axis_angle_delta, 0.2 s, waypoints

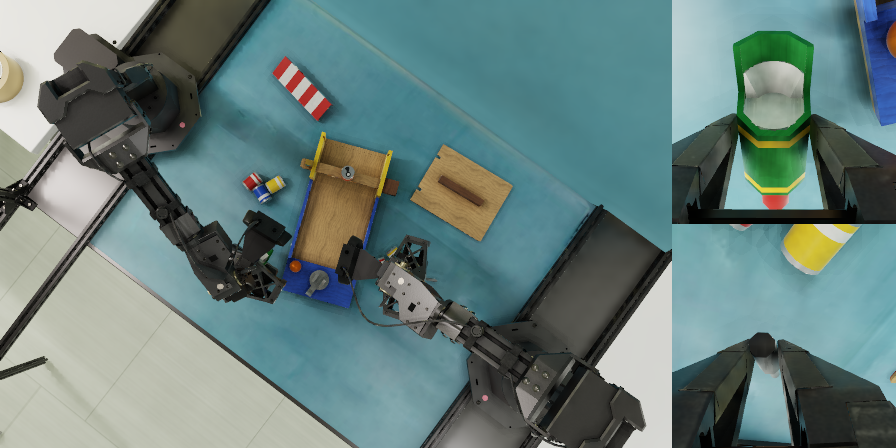R 31 -174 67, 15 -24 -96, 94 33 6, 11. L -138 92 55, 13 1 -99, 8 -100 0, 33. Camera -27 -23 1068, 5 3 -100, 59 -81 0

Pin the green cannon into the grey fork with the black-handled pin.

right position: -2.1 0.5 0.9; rotation: 0.40 -0.10 0.91 37.3; gripper: 0.0
left position: 1.3 -9.6 6.4; rotation: -0.95 -0.14 -0.28 8.8; gripper: 0.0
